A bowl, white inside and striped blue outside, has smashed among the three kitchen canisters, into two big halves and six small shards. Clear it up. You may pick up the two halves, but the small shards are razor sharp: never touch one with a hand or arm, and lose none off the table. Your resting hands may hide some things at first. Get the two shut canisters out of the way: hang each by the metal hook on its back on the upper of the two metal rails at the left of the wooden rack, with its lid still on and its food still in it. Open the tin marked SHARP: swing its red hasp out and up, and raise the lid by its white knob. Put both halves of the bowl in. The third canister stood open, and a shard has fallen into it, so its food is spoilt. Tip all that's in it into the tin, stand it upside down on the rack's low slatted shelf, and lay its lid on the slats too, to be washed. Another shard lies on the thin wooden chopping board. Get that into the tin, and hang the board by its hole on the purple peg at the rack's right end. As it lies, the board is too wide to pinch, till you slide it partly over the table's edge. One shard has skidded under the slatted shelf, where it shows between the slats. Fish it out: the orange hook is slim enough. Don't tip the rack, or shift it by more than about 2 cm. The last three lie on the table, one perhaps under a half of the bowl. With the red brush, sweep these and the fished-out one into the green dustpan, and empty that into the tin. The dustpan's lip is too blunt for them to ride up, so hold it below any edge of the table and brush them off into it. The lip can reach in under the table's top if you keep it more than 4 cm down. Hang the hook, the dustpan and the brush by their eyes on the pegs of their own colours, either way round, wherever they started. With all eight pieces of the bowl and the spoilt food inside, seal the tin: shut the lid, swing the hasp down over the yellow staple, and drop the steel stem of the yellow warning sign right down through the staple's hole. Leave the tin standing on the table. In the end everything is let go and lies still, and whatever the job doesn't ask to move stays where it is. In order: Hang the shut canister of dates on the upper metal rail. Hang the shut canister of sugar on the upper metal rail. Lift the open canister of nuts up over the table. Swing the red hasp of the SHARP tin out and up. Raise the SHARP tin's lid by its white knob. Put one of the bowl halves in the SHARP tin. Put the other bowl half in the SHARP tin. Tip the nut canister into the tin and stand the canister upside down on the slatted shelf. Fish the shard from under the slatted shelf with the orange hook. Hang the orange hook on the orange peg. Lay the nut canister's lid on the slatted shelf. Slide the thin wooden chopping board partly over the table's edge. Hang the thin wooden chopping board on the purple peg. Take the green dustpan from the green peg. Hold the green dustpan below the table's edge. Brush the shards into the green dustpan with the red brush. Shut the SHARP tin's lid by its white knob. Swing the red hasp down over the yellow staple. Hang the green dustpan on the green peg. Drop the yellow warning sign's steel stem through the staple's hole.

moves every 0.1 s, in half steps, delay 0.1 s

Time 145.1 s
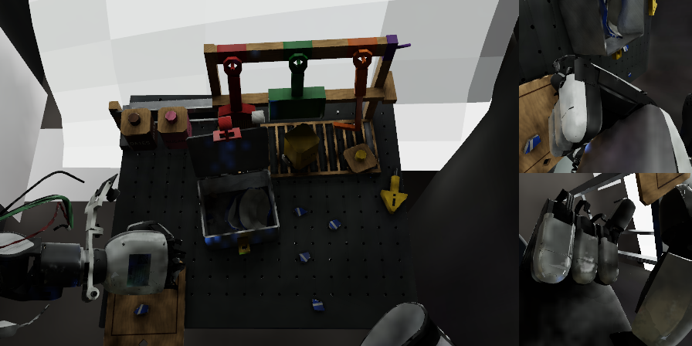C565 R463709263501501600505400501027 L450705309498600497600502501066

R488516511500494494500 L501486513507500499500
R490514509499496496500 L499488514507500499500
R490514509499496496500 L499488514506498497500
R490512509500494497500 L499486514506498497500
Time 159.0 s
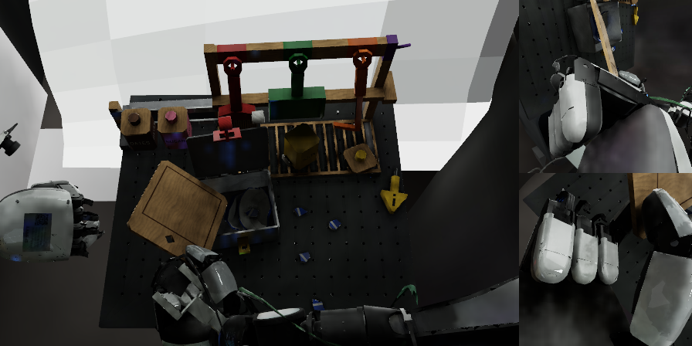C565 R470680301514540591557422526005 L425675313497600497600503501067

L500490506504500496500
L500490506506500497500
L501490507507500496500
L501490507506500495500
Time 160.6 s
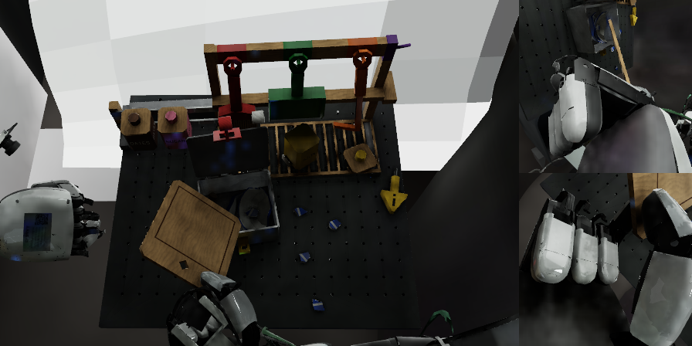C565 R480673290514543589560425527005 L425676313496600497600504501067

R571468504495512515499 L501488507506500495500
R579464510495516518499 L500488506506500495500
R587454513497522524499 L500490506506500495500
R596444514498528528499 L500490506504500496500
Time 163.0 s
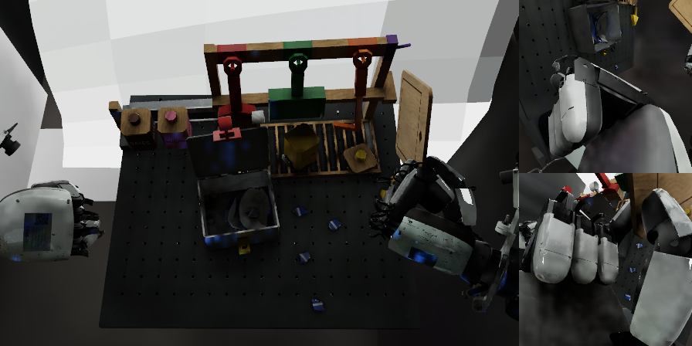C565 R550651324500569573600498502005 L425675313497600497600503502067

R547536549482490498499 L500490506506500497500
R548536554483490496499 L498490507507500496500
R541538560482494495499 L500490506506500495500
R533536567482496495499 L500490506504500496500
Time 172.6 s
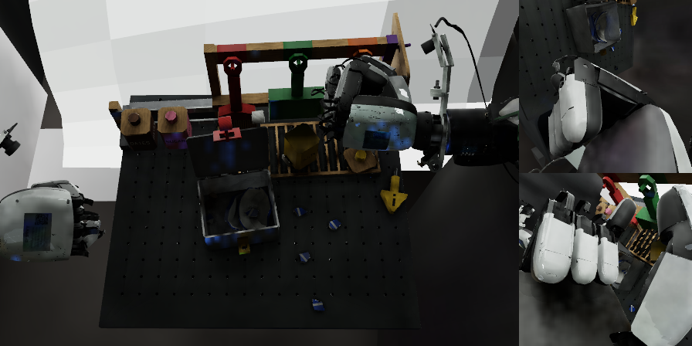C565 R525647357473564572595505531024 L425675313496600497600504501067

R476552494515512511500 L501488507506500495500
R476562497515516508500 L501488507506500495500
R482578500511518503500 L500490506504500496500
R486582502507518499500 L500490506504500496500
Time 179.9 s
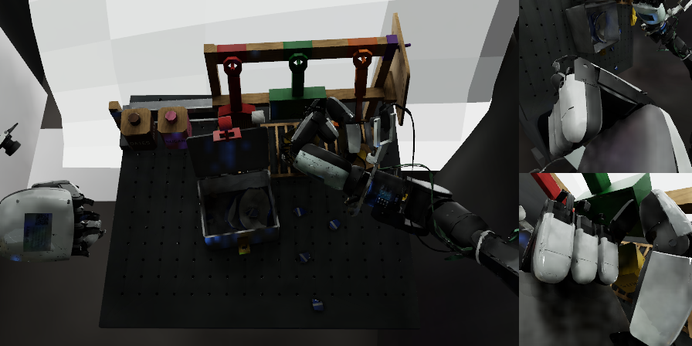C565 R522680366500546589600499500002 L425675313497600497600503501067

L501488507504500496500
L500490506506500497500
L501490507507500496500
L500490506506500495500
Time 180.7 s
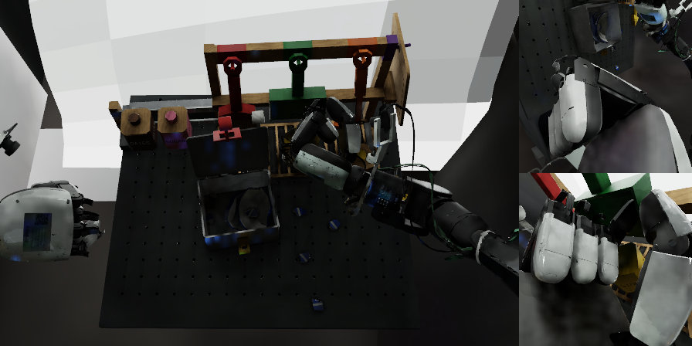C565 R522680366500546589600499500002 L425675313497600497600503502067

L500488506506500495500
L500490506504500496500
L500490506506502497500
L501490507507502496500
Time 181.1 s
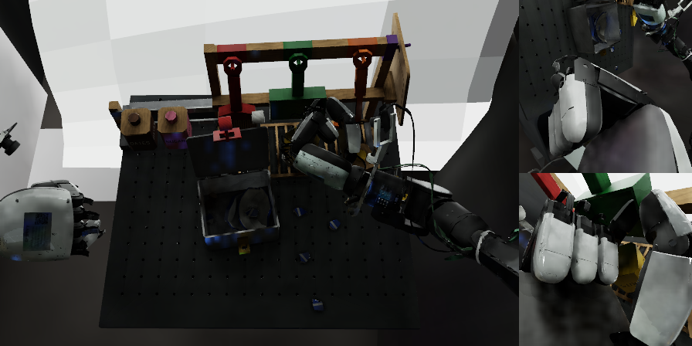C565 R522680366500546589600499500002 L425675313497600497600503502067

L501490507506500495500
L500490506504500496500
L497490505
L500490506506500497500
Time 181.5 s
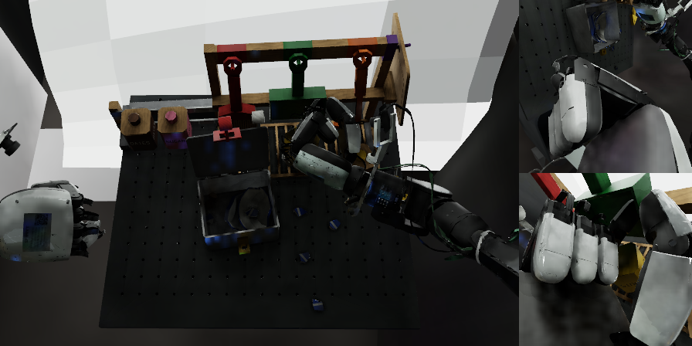C565 R522680366500546589600499500002 L425675313497600497600503501067

L501488507506500495500
L501488507506500495500
R500492482 L501490507506500495500
R502486466 L501490507506500497500
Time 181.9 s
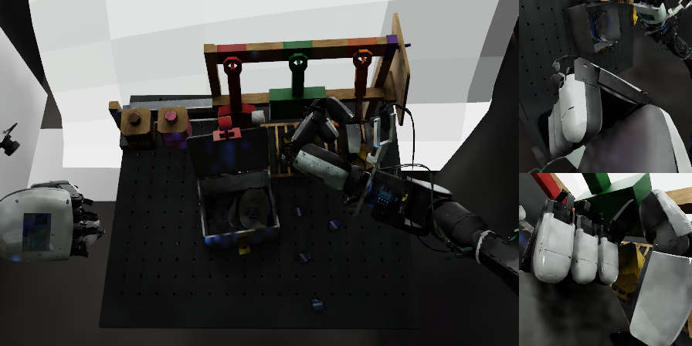C565 R522680365501546589600499499002 L425675313498600497600502501067

R501486465 L500490506
R502476458 L500490506507500496500
R506466447 L503488506506500495500
R506472462 L501490504
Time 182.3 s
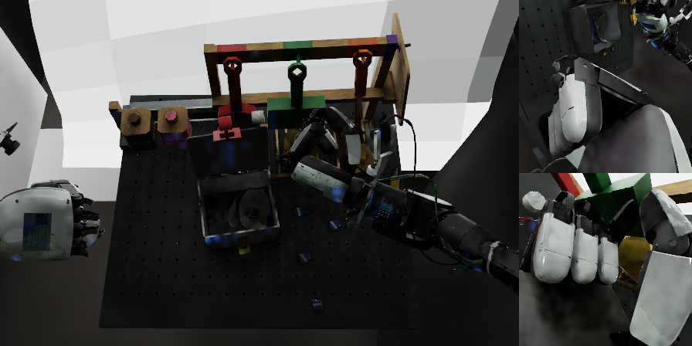C565 R521676357501546589600498500002 L425675313497600497600503501067

R505484485 L500490506504500496500
R507494499 L501490507506500495500
R506494500 L501490507506500495500
R504494502 L500490506504500496500
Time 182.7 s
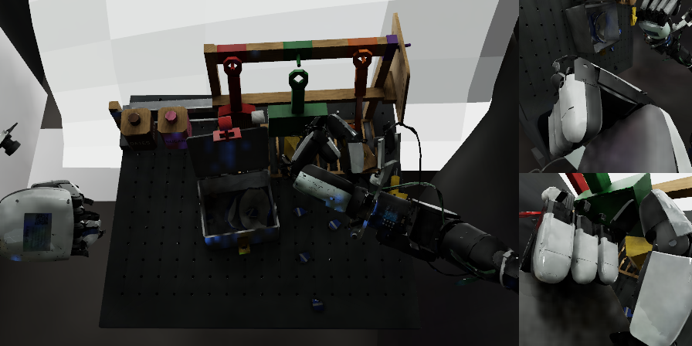C565 R521675355500547588600498500002 L425675313498600497600502501067

R503494500 L500490506
R503494500 L498490507506500497500
R501496501 L498490507506500497500
R501496501 L500488506506500495500
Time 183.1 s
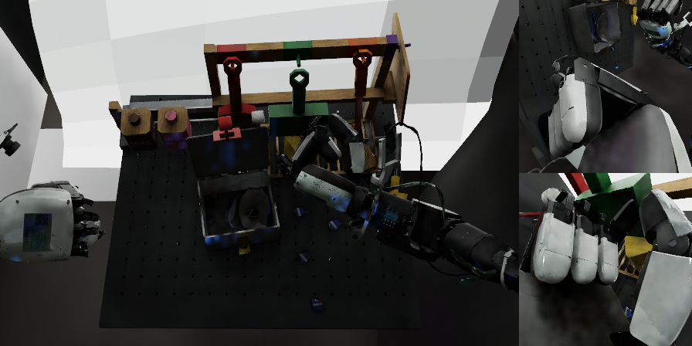C565 R522675355500547588600498500002 L425675313497600497600503501067

R500496500 L501488507506500495500
R500496500 L500490506504500496500
R501496499 L498490507506500497500
R503494500 L498490507506500497500
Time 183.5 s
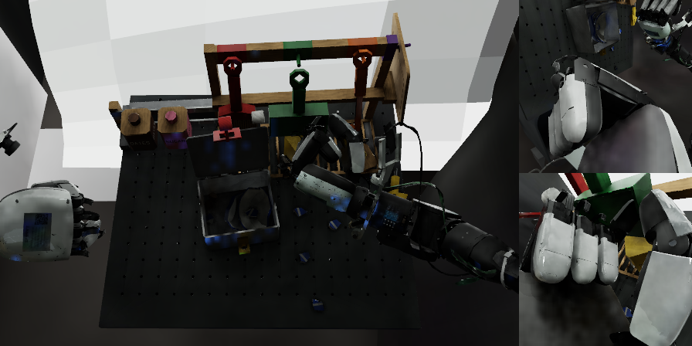C565 R522675355500547588600498500002 L425675313497600497600503501067

R500496500 L501490507506500495500
R500496500 L501488507506500495500
R501496501 L500490506504500496500
R501494501 L500490506506500497500
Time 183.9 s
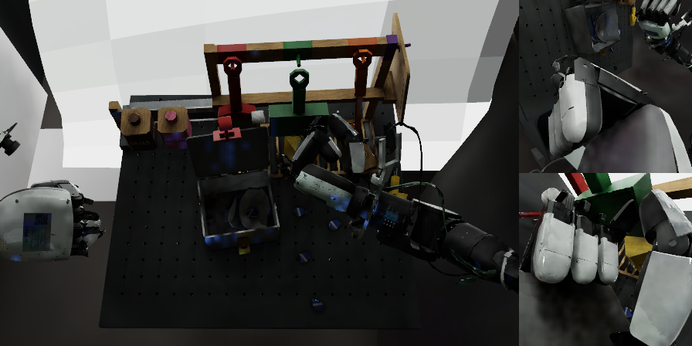C565 R522675355501547588600498500002 L425675313497600497600503501067

R500496500 L500490506506500497500
R500496500 L500488506506500495500
R500496500 L501488507506500495500
R500496500 L501490507504500496500
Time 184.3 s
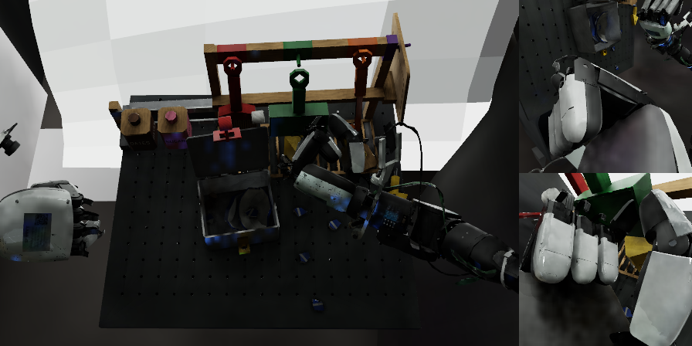C565 R522675355500547588600498500002 L425675313498600497600502501067

R500494500 L500490506506500497500
R503496500 L500490506506500497500
R501496501 L500490506504500496500
R501496501 L503488506506500495500
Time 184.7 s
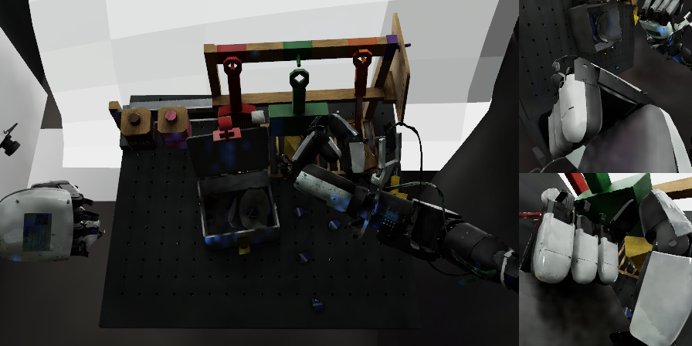C565 R522675355500547588600498500002 L425675313497600497600503501067

R500496500 L501490507506500495500
R500496500 L500490506504500496500
R500494500 L500490506
R500494500 L500490506506500497500
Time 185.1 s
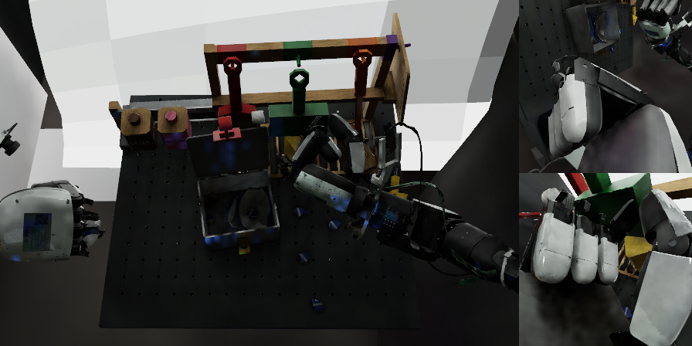C565 R522675355500547588600498500002 L425675313497600496600503502067

R500496500 L501488507507500496500
R500496500 L501488507506500495500
R500496500 L501490507506500495500
R500496500 L501490507504500496500
R501496499 L500490506
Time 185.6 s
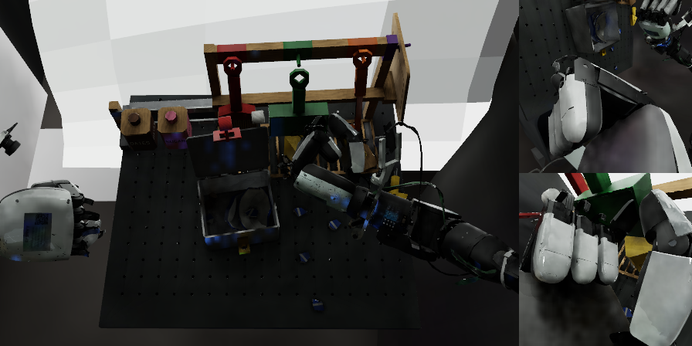C565 R522675355500547588600498500002 L425675313497600497600503501067

R500496500 L500490506506500497500
R501496501 L501490507507500496500
L500490506506500495500
L500490506506500495500
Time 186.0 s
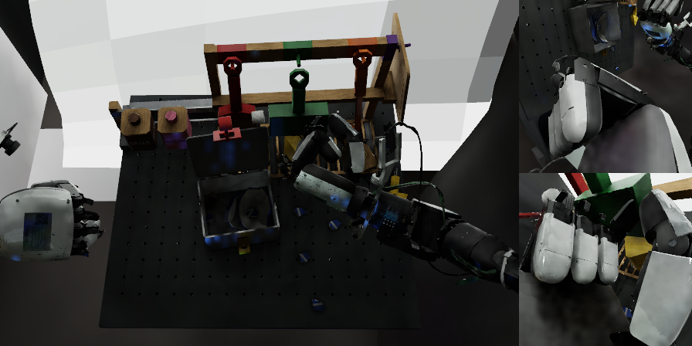C565 R522675355500547588600498500002 L425675313497600497600503502067

L500490506506500497500
L500490506
L501490507504502496500
L501488507506500495500
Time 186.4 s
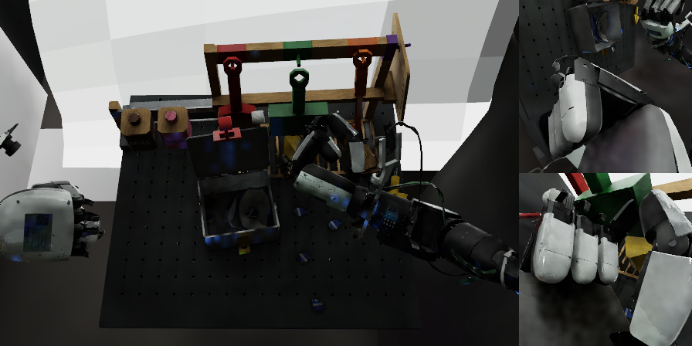C565 R521675355500547588600499500002 L425675313496600497600504501067

L500488506506500495500
L500490506504500496500
L501490507506500497500
L501490507507500496500
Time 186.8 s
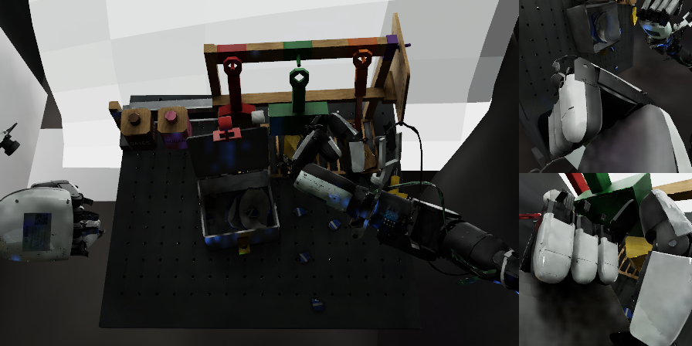C565 R522674355500547589600499500002 L425675313497600497600503501067

L500488506506500495500
L501490504504500496500
L500490506504500496500
L501490507504500496500
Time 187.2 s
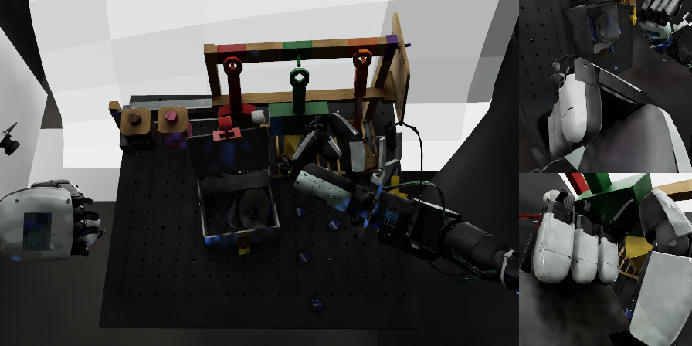C565 R522674355500546589600499500002 L425675313497600497600503501067

R522484486500502494500 L523484498501496486466
R545470473502506487500 L546476488496490474466
R547468474503506489500 L543478488494490476477
R534468475504510478500 L542478484491488475492
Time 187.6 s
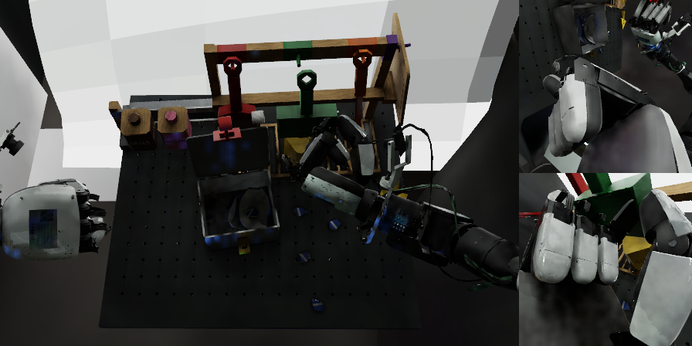C565 R527670351505546589600494498002 L432673311509599492599491506038

R519470470505514466500 L548474481489484472500
R507468456506512462500 L551472479486482469500
R504470451504510462500 L548474479483482469500
R506476444502508460500 L541476480480480472500
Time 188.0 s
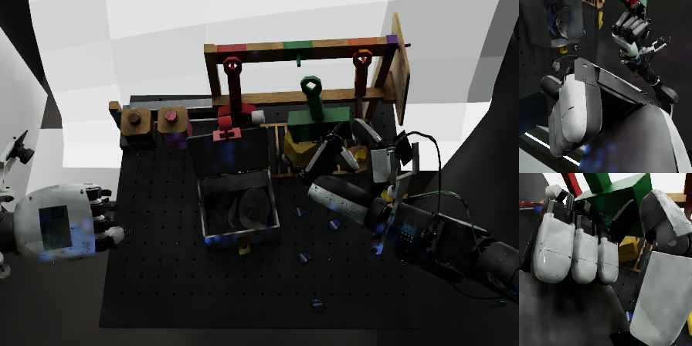C565 R529665345523539589595470489002 L442670306528594482595475519037

R506478441504506459500 L536478481480478475500
R505486437501504459500 L534478483481478476500
R502492434501502459500 L529480485479478476500
R501500432501500459500 L526482487477478477500
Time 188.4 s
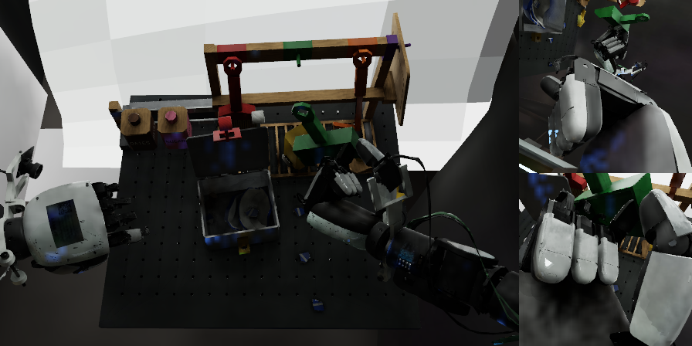C565 R530663333536529589582445485002 L450667301547584471586465537037

R502506434498498459500 L523484487479478479500
R503518438497496457500 L522486488478476482500
R508530440494498460500 L521488487477476483500
R509536444497496457500 L518488490477476483500
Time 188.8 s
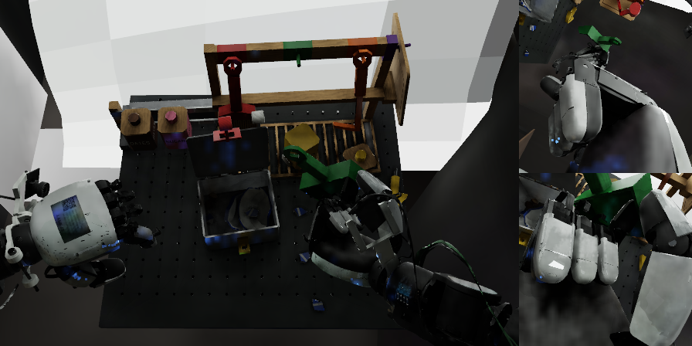C565 R531665322540518590564424487002 L455666298561570464574464557037

R509540447497496457500 L515490489476478482500
R511546450498496459500 L512494489475478484500
R511548452500494457500 L512496489474476486500
R510548451502492458500 L512496489474476486500
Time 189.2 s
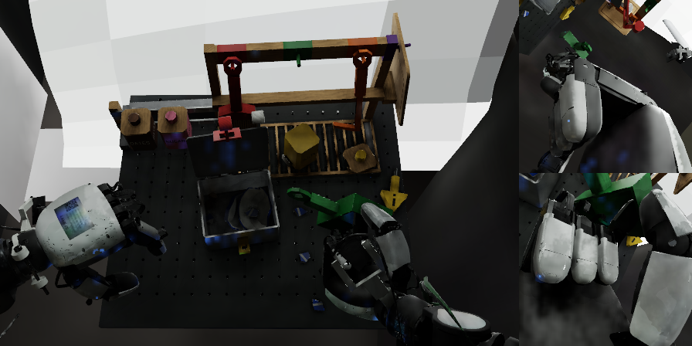C565 R534673313543507590539409488002 L459666294574554460561471573037

R511546450504492459500 L510498491474478489500
R507540445509488459500 L509502492472478490500
R505532442514488461500 L510504493474478489500
R497520436519486470500 L510508493472480490500
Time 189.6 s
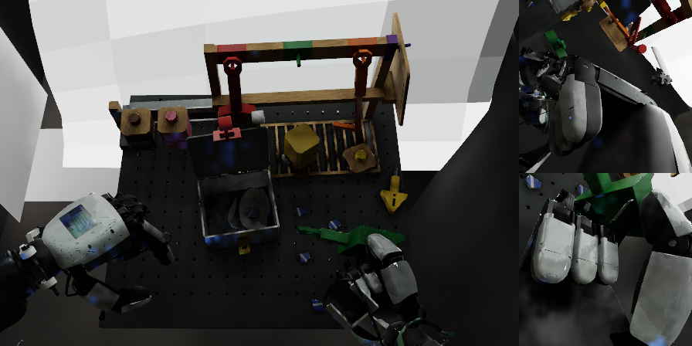C565 R537680304539489592514403483002 L462668291584539461548484586037

R488508430521484479500 L513510494471480491500
R480492424522482491500 L514510498472482493500
R477480424522486504500 L517510498471484491500
R482486447514490504500 L513506502483490493500
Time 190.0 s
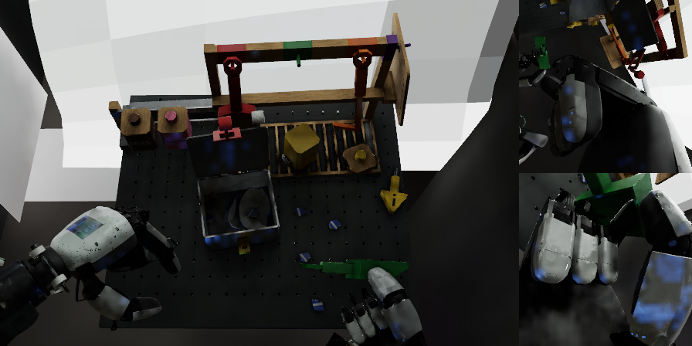C565 R536678291529471591510406467002 L465671289590524464536504593037

R489498472504494502500 L517508504483490493500
R498500491 L524510503475488490500
L530516503468488491500
L534516505468490491500
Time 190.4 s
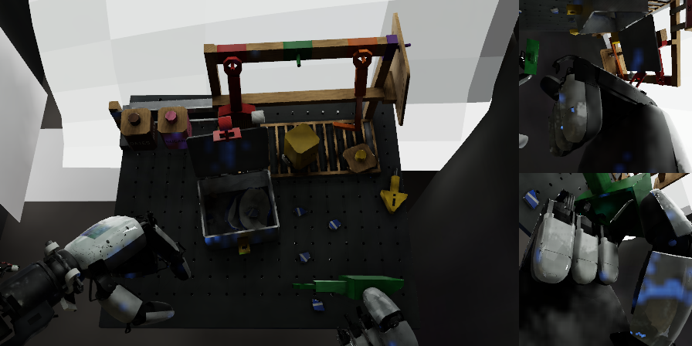C565 R534679288527471592512406467002 L469674288594513467530521593037

L536514508469490493500
L538514509469490493500
L540514512469488495500
L543514512469490495500
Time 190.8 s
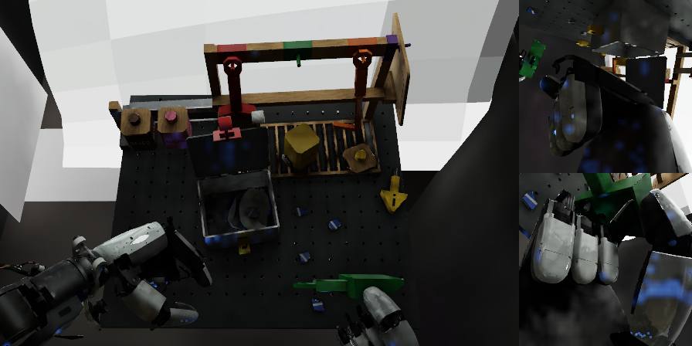C565 R534678288527470592512407466002 L476678288596500474524543587037

L546510512468488494500
L546512512469490498500
L549508513466488498500
L552506513468488497500
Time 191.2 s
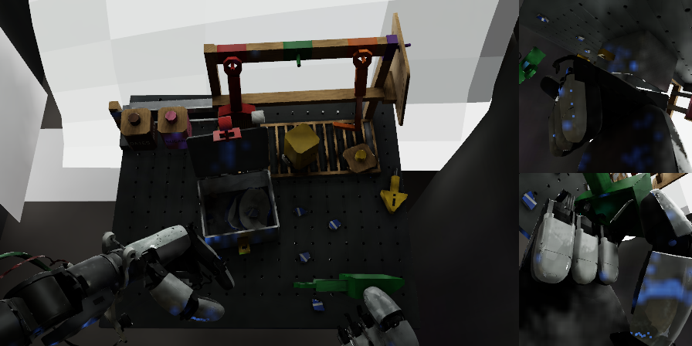C565 R534678288527470592512407466002 L485681289598492484517564575037

L553506511469488501500
L553508511470488503500
L553506511470486505500
L552504510471486507500
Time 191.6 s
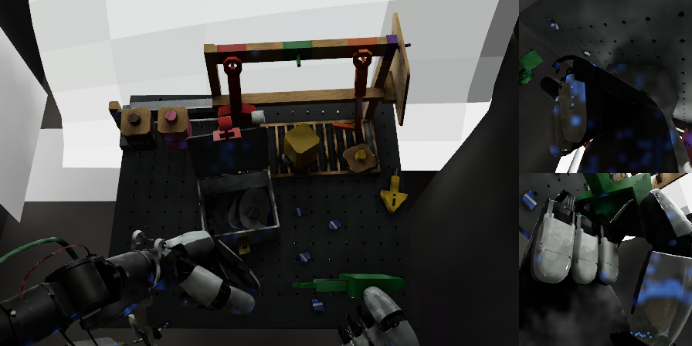C565 R534678288527470591512407466002 L494684290600491499508581558037

L535500506484494503500
L532498506487496504500
L531496510484490506500
L532496512487490506500
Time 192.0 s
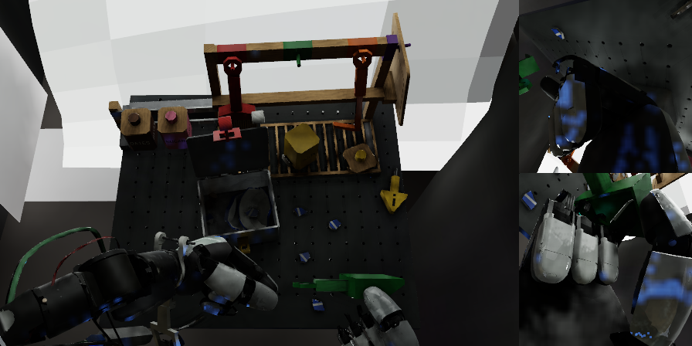C565 R534678288527470591512407466002 L500686291600497509499589545037

L525492507493496501500
L519492507494498503500
L515492508493494504500
L518492508493494504500
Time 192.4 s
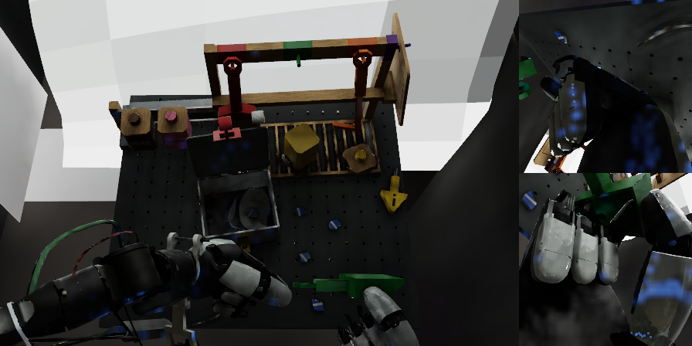C565 R534678288527470591512407466002 L504686292599501514494592539037

L519492507494496503500
L518492508496496504500
L518490508496494504500
L514490506
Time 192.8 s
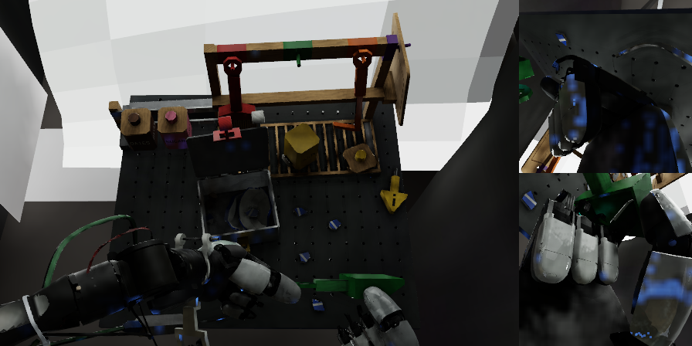C565 R534678288527470591512407466002 L507687292598505519488594533037

L507490505
L503490506
L501488507
L501488507
L501488507
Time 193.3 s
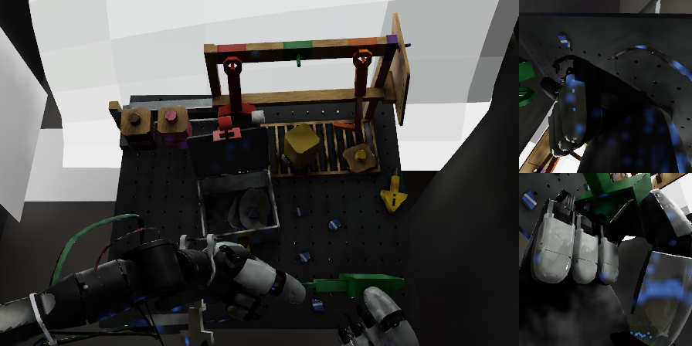C565 R534678288527470591512407466002 L508687292598506519488594532037

L501488507
L501488507
L501488507
L501490507
L500492506
L500496503
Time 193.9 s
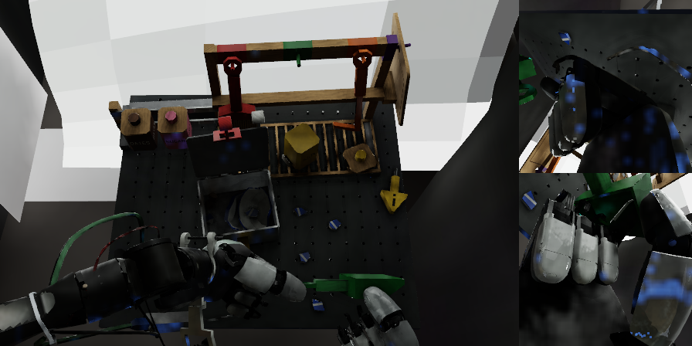C565 R534678288527470591512407466002 L508686292598506519488594533037

L500496503
L500496503
L500496503
L500496503
L500496503
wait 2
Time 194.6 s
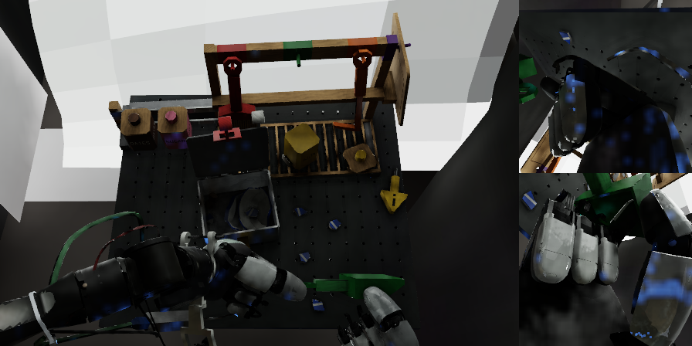C565 R534678288527470591512407466002 L508685292598505518489594533037

hold
L515500502499502499500
L528502504
L534502505
L531502499500504497500
L524502497
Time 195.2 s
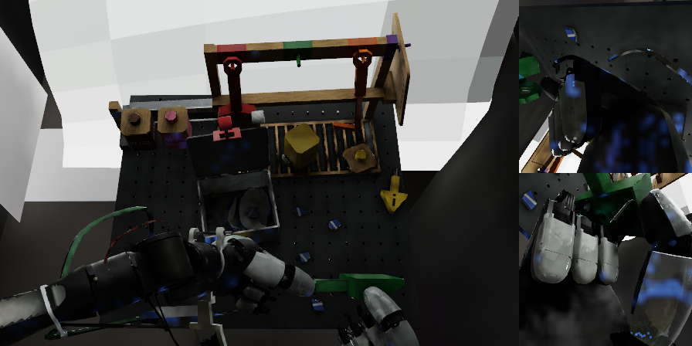C565 R534678288527470591512407466002 L513685294598504518490594533037

L520504498
L518506500
L519506497499502501500
L519506497
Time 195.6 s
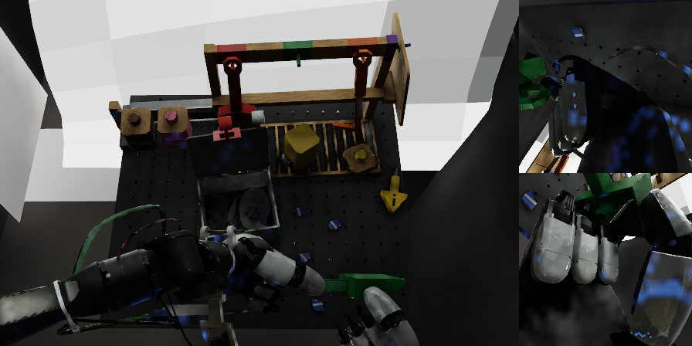C565 R534678288527470591512407466002 L516686294598503517491594533037

L516506497
L509504498
L503502497
hold
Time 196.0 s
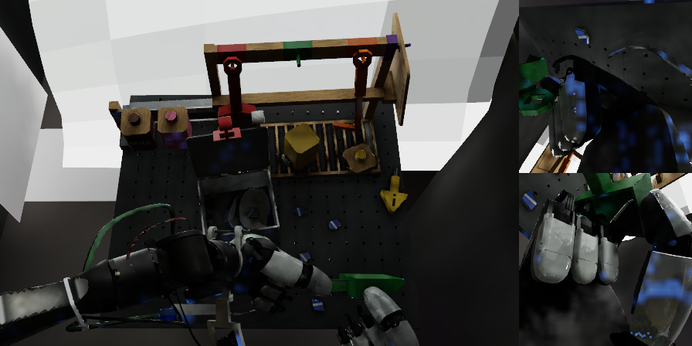C565 R534678288527470591512407466002 L517686294598504517491594533037

hold
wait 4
L501502499499500501464
L501500499499500501464
L500500500500500500480
